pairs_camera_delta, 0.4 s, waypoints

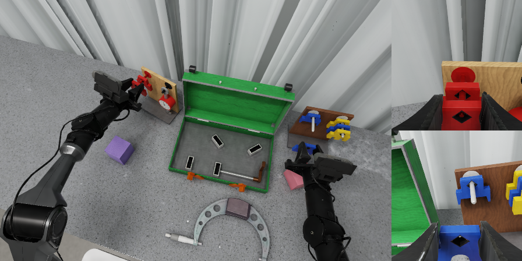R 312 49 688, 14 -74 65, 97 23 4, 36. L -191 -144 791, 49 -63 60, 86 46 -23, 35. Camera 807, 0 -45 -89

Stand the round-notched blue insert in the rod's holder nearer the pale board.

R: position x=-43 y=+19 z=-32 rotation rx=+5.4 ry=-20.8 rz=+4.0 grip=-15 | L: position x=+5 y=-4 z=+0 rotation rx=+0.2 ry=+0.4 rz=-0.1 grip=+16
